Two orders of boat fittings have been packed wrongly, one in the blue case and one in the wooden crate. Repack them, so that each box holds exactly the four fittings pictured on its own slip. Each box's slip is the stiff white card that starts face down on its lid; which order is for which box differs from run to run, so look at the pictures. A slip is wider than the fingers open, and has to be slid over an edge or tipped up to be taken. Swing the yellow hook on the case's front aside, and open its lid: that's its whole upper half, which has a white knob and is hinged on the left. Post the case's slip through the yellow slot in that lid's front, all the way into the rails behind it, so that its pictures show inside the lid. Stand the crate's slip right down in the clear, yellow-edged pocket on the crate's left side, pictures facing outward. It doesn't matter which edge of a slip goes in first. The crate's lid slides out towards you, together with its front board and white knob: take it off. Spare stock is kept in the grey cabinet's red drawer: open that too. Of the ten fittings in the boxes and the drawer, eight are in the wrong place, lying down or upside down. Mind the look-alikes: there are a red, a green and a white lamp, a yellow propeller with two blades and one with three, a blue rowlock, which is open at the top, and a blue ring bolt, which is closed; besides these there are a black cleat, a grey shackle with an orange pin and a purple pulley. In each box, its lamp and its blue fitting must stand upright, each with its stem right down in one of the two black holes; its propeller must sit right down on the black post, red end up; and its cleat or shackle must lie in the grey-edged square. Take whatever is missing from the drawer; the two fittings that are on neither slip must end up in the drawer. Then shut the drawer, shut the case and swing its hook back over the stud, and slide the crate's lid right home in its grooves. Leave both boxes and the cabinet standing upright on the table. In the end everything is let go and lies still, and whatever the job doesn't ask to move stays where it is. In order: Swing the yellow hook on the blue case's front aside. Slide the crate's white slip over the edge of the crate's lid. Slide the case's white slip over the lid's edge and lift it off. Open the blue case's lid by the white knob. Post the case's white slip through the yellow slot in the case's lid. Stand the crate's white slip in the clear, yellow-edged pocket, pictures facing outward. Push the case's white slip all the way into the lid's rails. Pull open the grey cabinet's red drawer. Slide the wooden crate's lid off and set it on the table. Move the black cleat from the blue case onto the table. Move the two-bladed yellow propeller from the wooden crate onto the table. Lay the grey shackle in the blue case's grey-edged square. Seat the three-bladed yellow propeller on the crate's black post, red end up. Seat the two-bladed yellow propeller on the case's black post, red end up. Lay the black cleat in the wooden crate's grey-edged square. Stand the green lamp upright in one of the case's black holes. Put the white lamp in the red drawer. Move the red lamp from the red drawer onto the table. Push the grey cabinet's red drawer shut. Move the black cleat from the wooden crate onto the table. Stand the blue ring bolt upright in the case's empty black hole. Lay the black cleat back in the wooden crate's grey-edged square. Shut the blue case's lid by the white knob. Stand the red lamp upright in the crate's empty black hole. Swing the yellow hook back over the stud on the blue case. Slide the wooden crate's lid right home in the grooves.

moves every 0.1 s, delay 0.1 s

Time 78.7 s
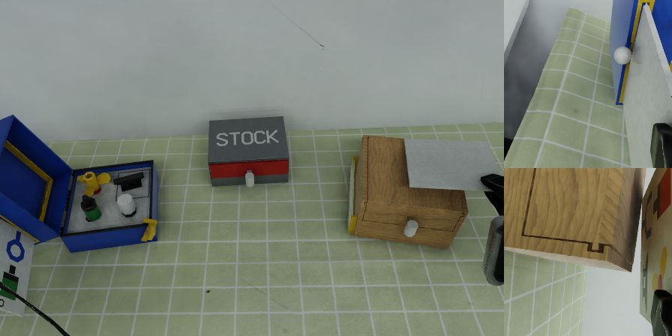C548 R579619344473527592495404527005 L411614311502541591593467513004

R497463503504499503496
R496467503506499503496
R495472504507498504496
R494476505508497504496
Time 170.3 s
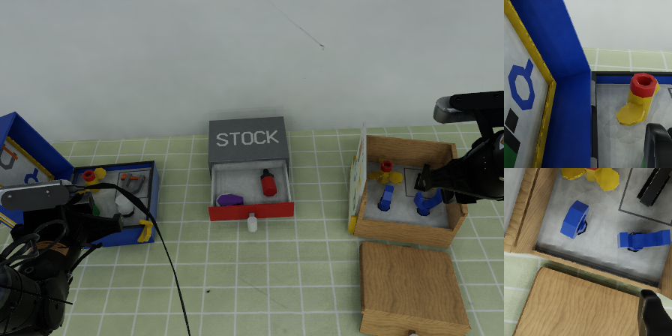C548 R563619334499592539600498509020 L433628351492536593600498509011

R494490493507492500500 L500498500501500500495
R494493499504497501500 L500487500501500500495
R495494500502499502500 L500477500501500500495
R495494500 L500471500500500500506
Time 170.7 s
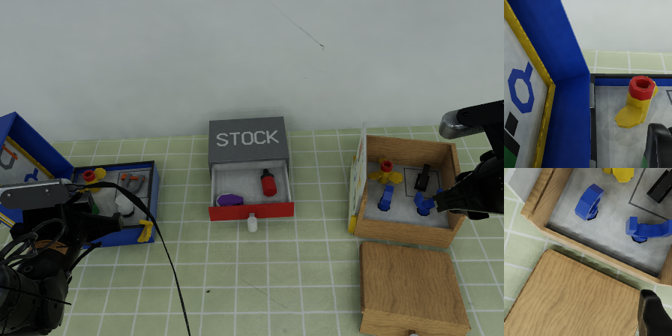C548 R562617330496589545598495519020 L433626351493535593600498509009

R496494500 L500471500
R497495500 L499482499
R497496501 L499491499
R498498501 L498497500
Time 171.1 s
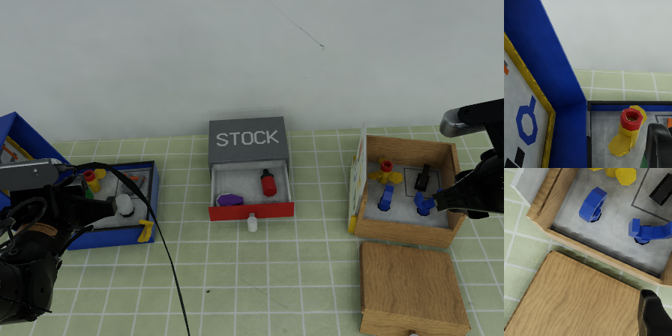C548 R562616330494589546598497519020 L433618351493535593600498508009

L499498500
L499498500
L499498500
L499498500
hold
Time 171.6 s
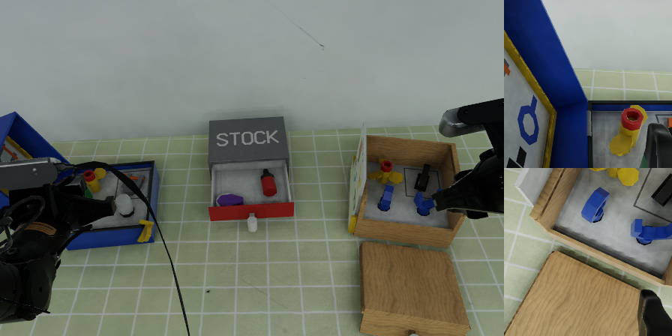C548 R561616330494589546598497519020 L433618351493536593600498508009

hold
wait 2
L504490499497495491500
L507481499493491482500
L527484496486493473500
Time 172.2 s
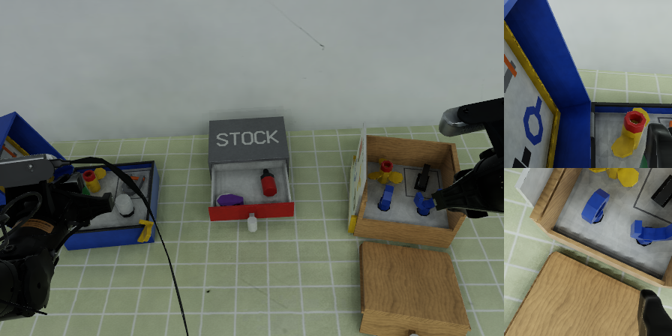C548 R561616330494589546598497519020 L432616351491537592599495512009

L545495494480497468500
L564508487474503468500
L574514482470507469500
L580517475468510473500
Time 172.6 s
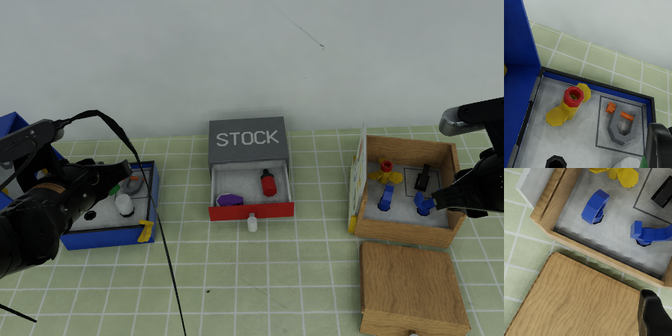C548 R561616330494589546598497519020 L446613350503557582592467519009

L581517470467512476500
L577519463466514481500
L574521458465516485500
L571523450463516488500
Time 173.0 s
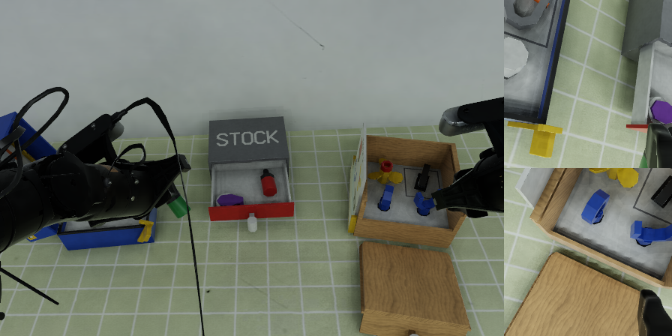C548 R561616330494589546598497519020 L471617342531577556584450523009

L568523445462516492500
L561527439461517497500
L555529436460518501500
L543539439462517506500
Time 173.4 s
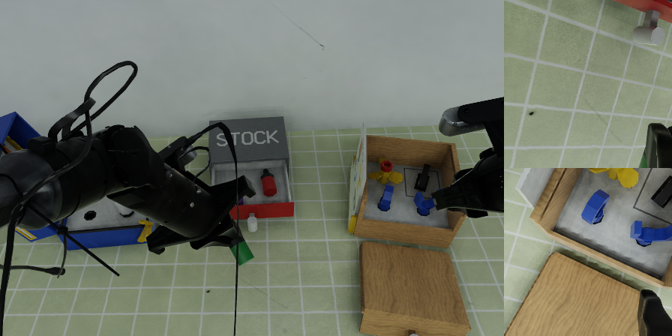C548 R561616330494589546598497519020 L491623328545587521583451526009

L534546443464516510500
L519546461475511510500
L508543476485507509500
L501535489493504506500
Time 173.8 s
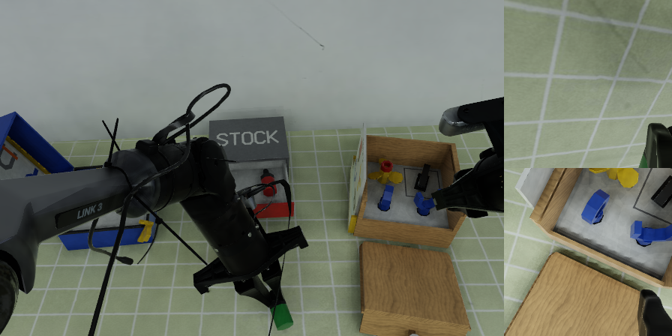C548 R561616330494589546598497519020 L505638311538590479591468527009

L499529495497502504500
L499519498
L500512498
L499508496
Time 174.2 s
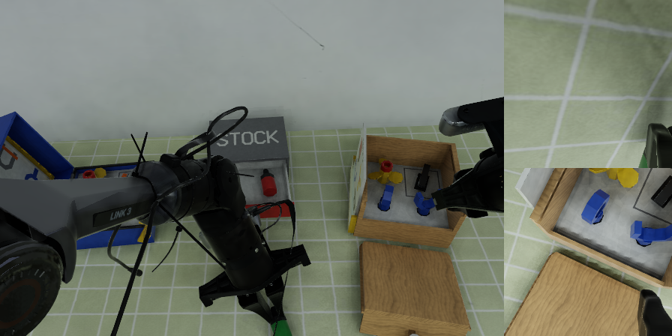C548 R561616330494589546598497519020 L505645310535590474592472528009

L499508495
L499507494498502502500
L499507494498502502500
L499506495
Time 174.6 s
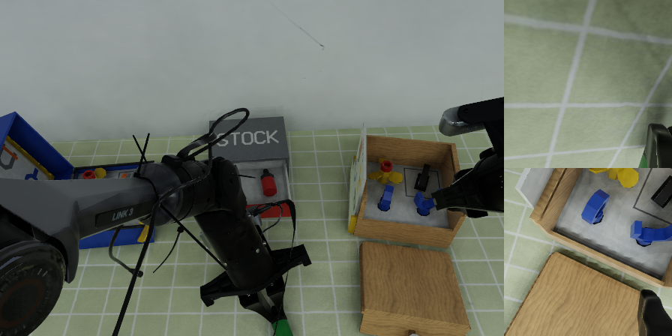C548 R561616330494589546598497519020 L505646310535590475592472527009

L498504497
L498502498
L498501498
hold
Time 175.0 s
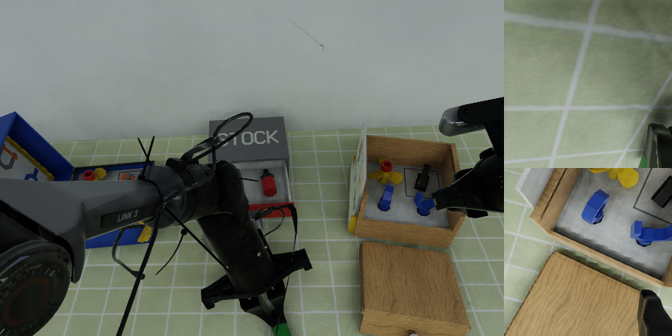C548 R561616330494589546598497519020 L505647310534590474592473527009

hold
hold
hold
L500500500500500500514
L500500500500500500510
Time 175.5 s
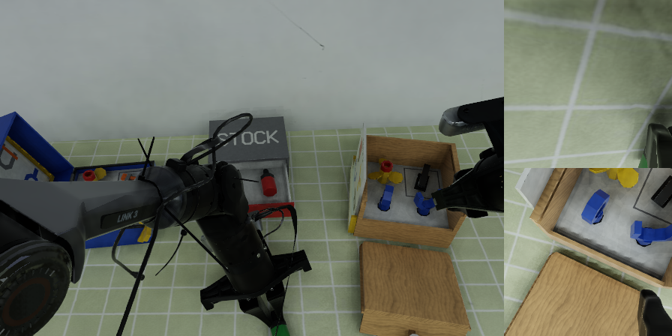C548 R561616330494589546598497519020 L505647309533591474593473527012

L496488503
L492477506
L490474507506511500500
L489476508512522500500
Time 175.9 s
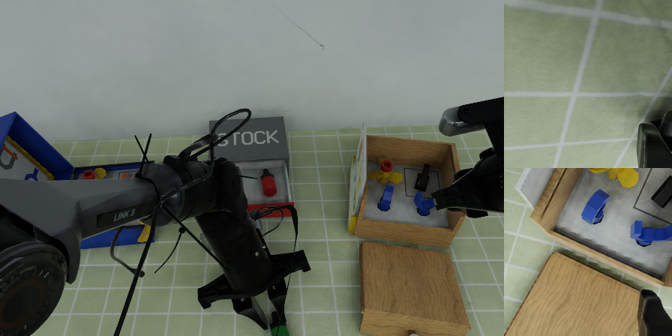C548 R561616330494589546598497519020 L504644309532591472594474524019

L490485505517532501500
L492492502518538502500
L495496498517541503500
L496498497517541504500
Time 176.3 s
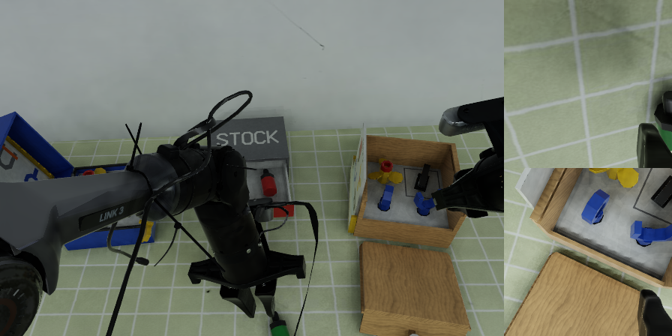C548 R561616330494589546598497519020 L501640309521595477596475486019

L495498497516541505500
L495499498516541506500
L497498499515541507504
L498498500515542508500
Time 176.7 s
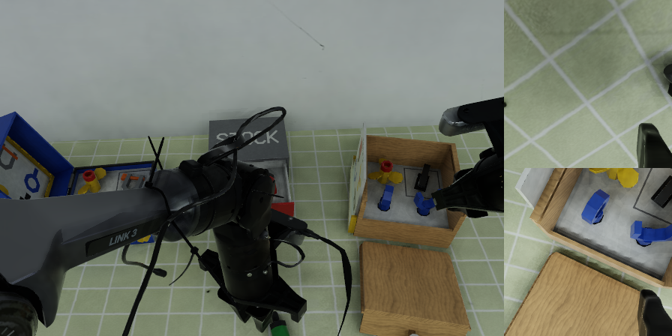C548 R561616330494589546598497519020 L499640305505599484579486440020

L499497500514542509500
L499497500513541510500
L501496501512541511500
L503495501512541511500
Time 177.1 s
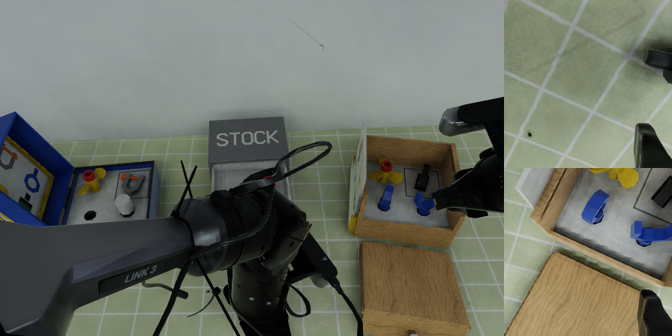C548 R561616330494589546598497519020 L498641302488599498542503409023

L505495501511541511500
L506494501511542511500
L509494501510542511505
L511494501509542511505
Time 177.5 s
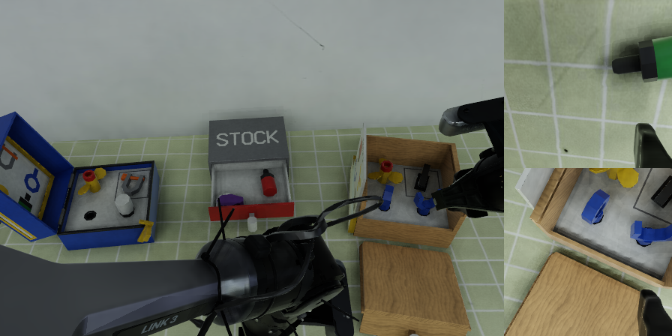C548 R561616330494589546598497519020 L498640300477596516494515401024

L513495500508542511500
L514496499507542511500
L515497497505542512500
L516497496504542512500
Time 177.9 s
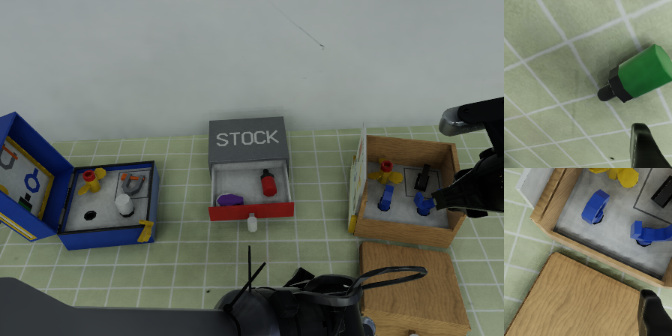C548 R561616330494589546598497519020 L500640299475591534447516417027

L516498495502542513500
L515500494501542513500
L513501495500537511500
L512501495500532510500
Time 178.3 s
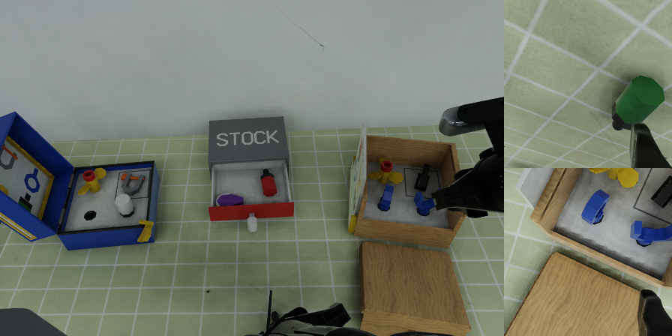C548 R561616330494589546598497519020 L504641296480587545413505451027

L509500497500520505500
L507498499500511501500
L505498501500504499500
L504498501
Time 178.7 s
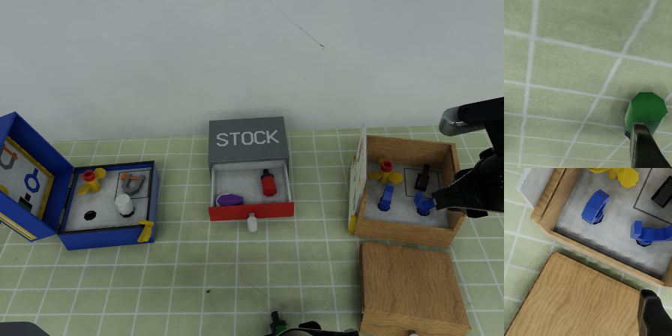C548 R561616330494589546598497519020 L505641295483586548404498471027

L504497501
L504497501
L503498501
L503498501
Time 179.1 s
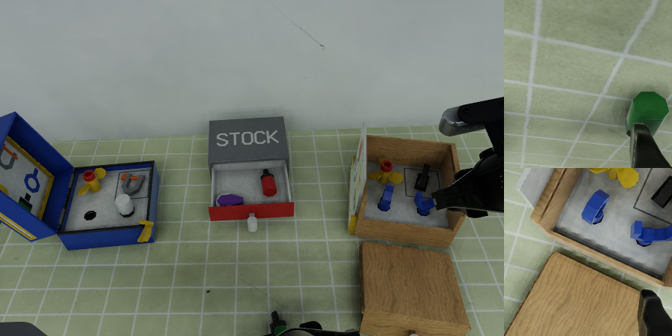C548 R561616330494589546598497519020 L505641295484586548404498472027

L502499501
hold
hold
L500501504500499499509
L500503506499498499509
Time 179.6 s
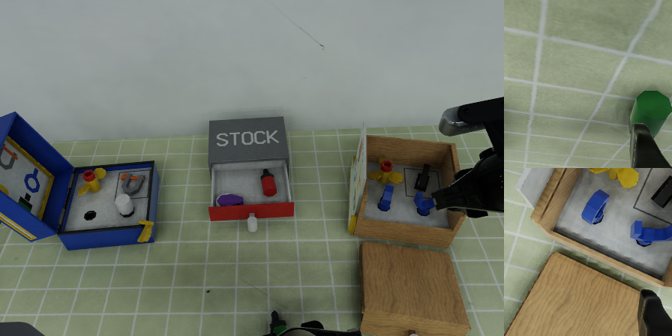C548 R561616330494589546598497519020 L506641295485586549404499472027

L499510510
L498516512
L497521512
L496523511
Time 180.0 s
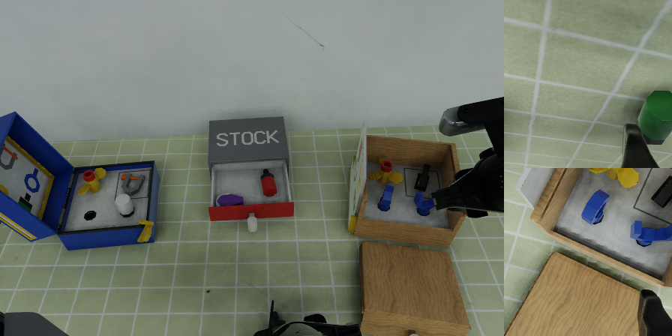C548 R561616330494589546598497519020 L506643298486587548404500472036

L496517507
L495511503
L495507501
L495506500
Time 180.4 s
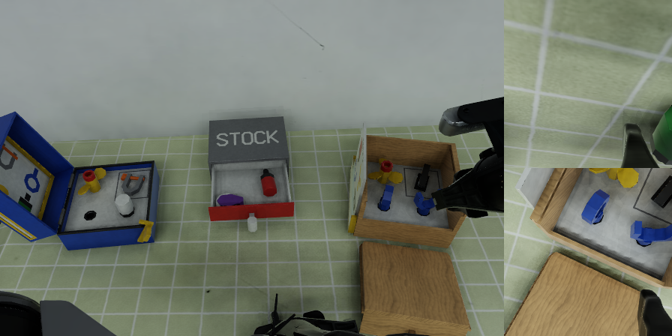C548 R561616330494589546598497519020 L506647300487587548404501473036

L495506500
L495506500
L496505500499499502495
L497503500500499501495
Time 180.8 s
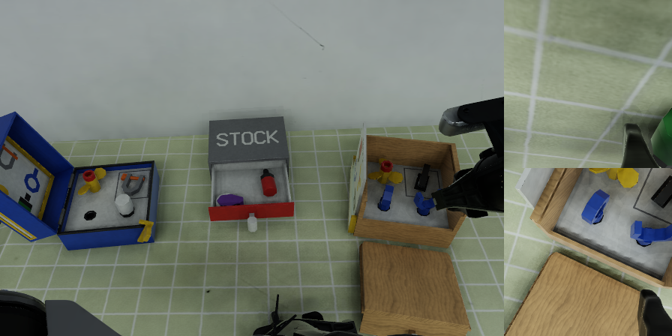C548 R561616330494589546598497519020 L506647300486587548404500472036

L498501500500499501492
L499500500500500500492
L499500500500500500492
L499500500500500500492
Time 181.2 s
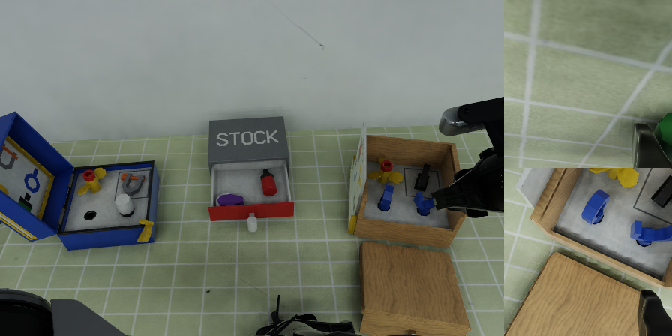C548 R561616330494589546598497519020 L505648300485587548404499472024

L500499500500500500492
L500499500500500500492
L500499500500500500495
L500499500500500500506
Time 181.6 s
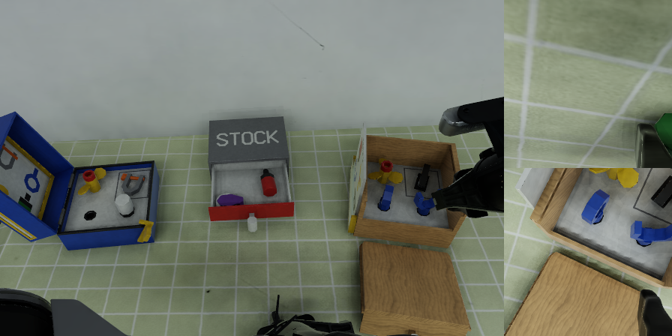C548 R561616330494589546598497519020 L505648300485587548404499472022

L500489500
L500478500
L500470500
L500467500
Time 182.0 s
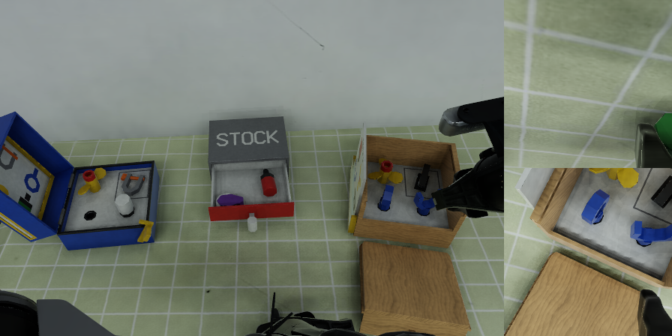C548 R561616330494589546598497519020 L505645300485586548404499472022

L500477499
L500487499
L500494499
L501496499
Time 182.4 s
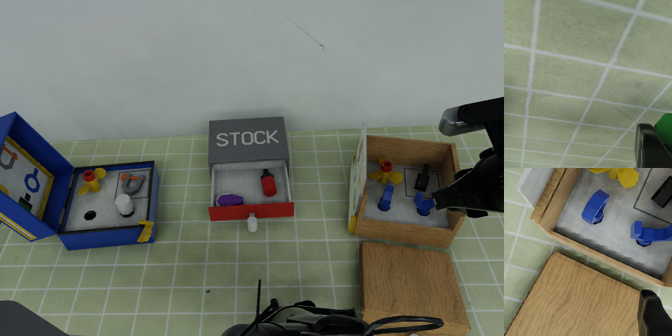C548 R561616330494589546598497519020 L505639301485586548404499472022

L501496499
L501496500
L501496500
L501497500
hold
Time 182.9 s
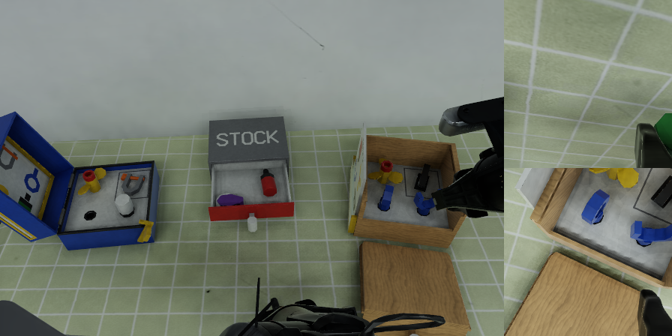C548 R561616330494589546598497519020 L505638301485587548404499472022

hold
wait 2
L490501508499489494500
L480502516498479487500
L472503521497469480500
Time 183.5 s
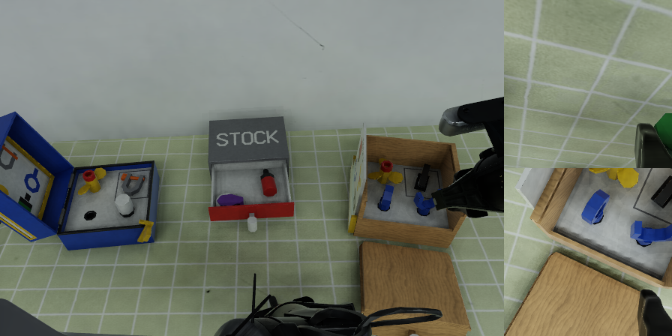C548 R561616330494589546598497519020 L505638301485587547405500470022

L469504522497465476500
L471502520497463473500
L472500518498463472500
L474498516499463471500
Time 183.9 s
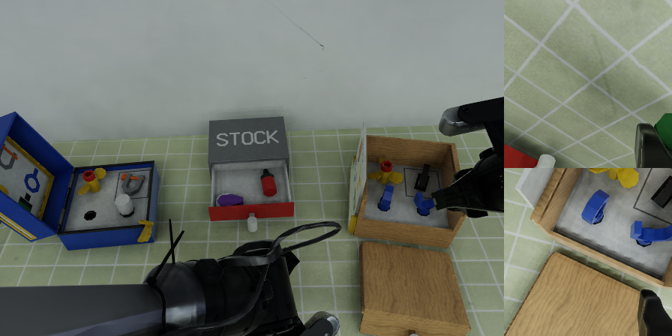C548 R561616330494589546598497519020 L493637309489591539429521432022

L476496515500463471500
L477494516501464470500
L478493516503464470500
L478491518504464469500
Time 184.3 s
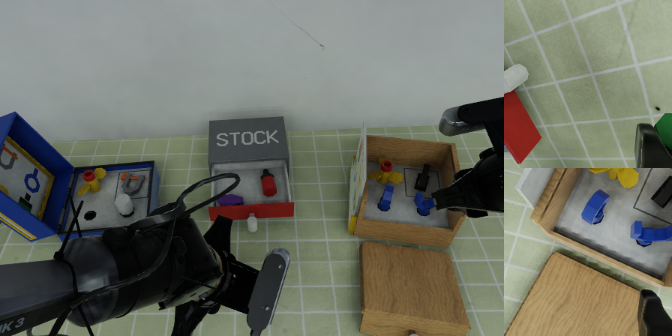C548 R561616330494589546598497519020 L484635315501593538472536411022

L477490519505464469500
L476488521506464469500
L475487522507464470500
L473486523509464470500
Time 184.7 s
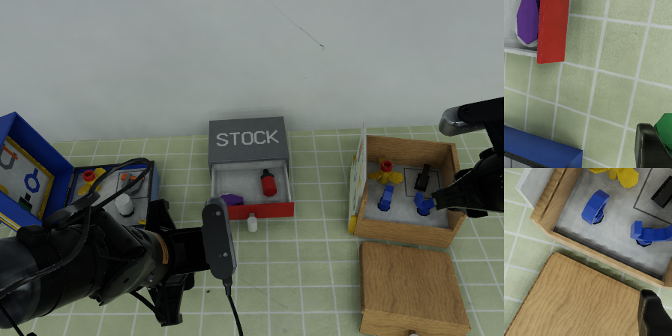C548 R561616330494589546598497519020 L475631322513588546522542412022

L471485525510464470500
L467485527512464470500
L464484528513464471500
L459485530514464471500
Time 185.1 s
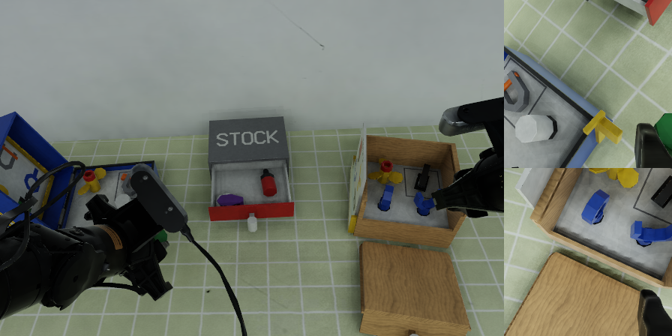C548 R561616330494589546598497519020 L466627329517579558562537431022

L456485531515464472500
L451491533516464472500
L447498533516465474500
L447507533515467476500
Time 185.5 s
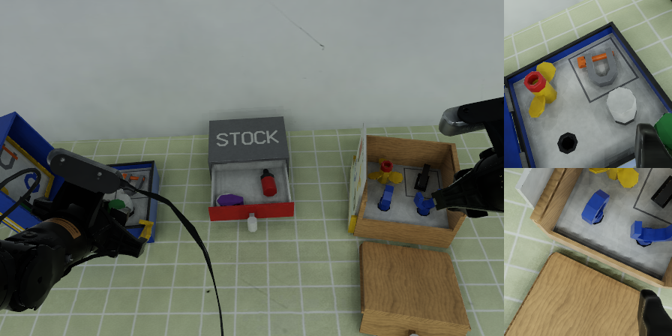C548 R561616330494589546598497519020 L448622341509563577594519474022

L450513532514470479500
L466517523510480486500
L480516515508488491500
L492508509506495496500
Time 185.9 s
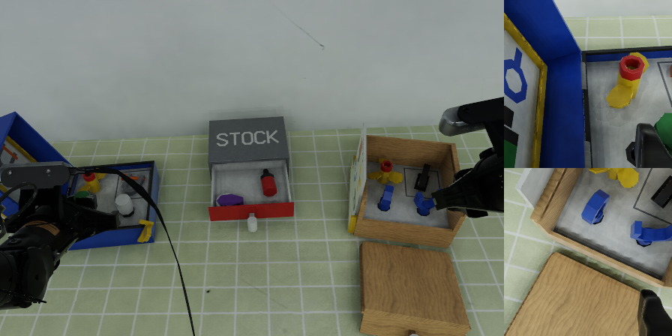C548 R561616330494589546598497519020 L433628349496554584600501504022

L497502506505498498500
L498498504504499499500
L499498503503499499500
L499499502
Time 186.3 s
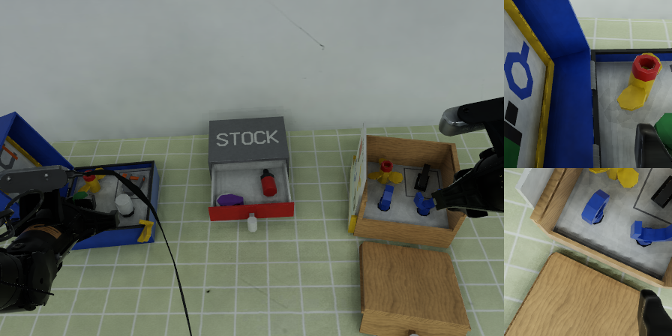C548 R561616330494589546598497519020 L432630350495552585600499507022

L499499502
L500499502
hold
hold
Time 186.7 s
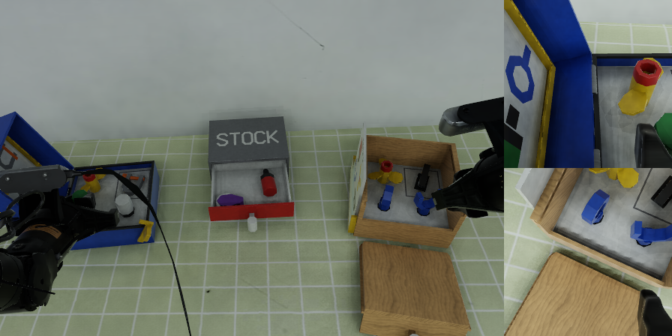C548 R561616330494589546598497519020 L432629351494550586600498507022

hold
hold
L500500498501500500490
L500500496503500499490
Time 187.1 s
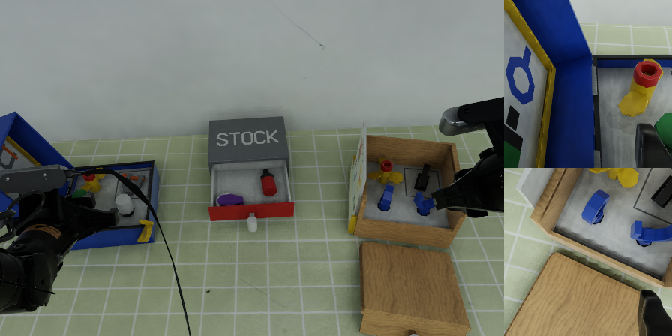C548 R561616330494589546598497519020 L432629351494550587600498508022

L500502496
L500505498
L500506499
L501506499
